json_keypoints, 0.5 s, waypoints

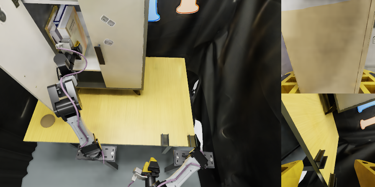R -20 -31 120, 98 6 -20, 21 -29 93, 78. L 537 430 458, 99 -1 12, -2 -100 3, 41. Camera -130 30 1160, 47 1 -88, 6 -100 2
{"right": {"points": [-137.0, -38.3, 144.8, -30.1, -16.9, 74.8, -9.4, -44.8, 166.1]}, "left": {"points": [418.4, 431.7, 442.9, 536.9, 399.7, 458.8, 538.0, 460.3, 456.9]}}

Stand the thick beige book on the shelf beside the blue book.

{"right": {"points": [-137.0, -38.2, 144.8, -30.2, -16.7, 74.8, -9.4, -44.6, 165.9]}, "left": {"points": [410.9, 444.4, 429.5, 530.6, 443.0, 442.3, 529.2, 463.0, 442.2]}}
